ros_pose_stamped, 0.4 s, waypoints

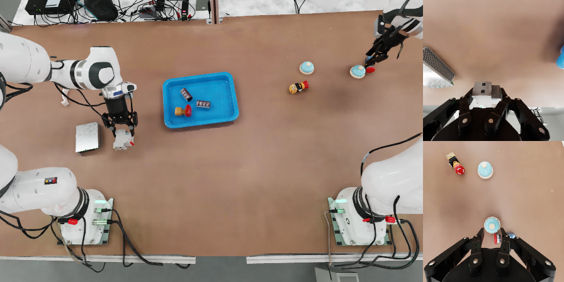R 624 -675 102, 4 20 -98, 97 -25 -1, 46. L 288 394 78, -60 -1 -80, 2 -100 -1, 68. Camera -144 -28 1029, 38 5 -92, 0 -100 -6
right_pose: {position: {x: 0.6243, y: -0.6748, z: 0.1015}, orientation: {x: -0.785, y: -0.611, z: -0.080, w: 0.066}}
right_gripper: {position: 0.0456}
left_pose: {position: {x: 0.2882, y: 0.3939, z: 0.0777}, orientation: {x: 0.949, y: 0.011, z: -0.316, w: 0.001}}
left_gripper: {position: 0.0683}

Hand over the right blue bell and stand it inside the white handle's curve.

right_pose: {position: {x: 0.6242, y: -0.6728, z: 0.0915}, orientation: {x: -0.783, y: -0.613, z: -0.081, w: 0.066}}
left_pose: {position: {x: 0.2902, y: 0.3919, z: 0.0697}, orientation: {x: 0.948, y: 0.012, z: -0.317, w: 0.007}}
left_gripper: {position: 0.0279}
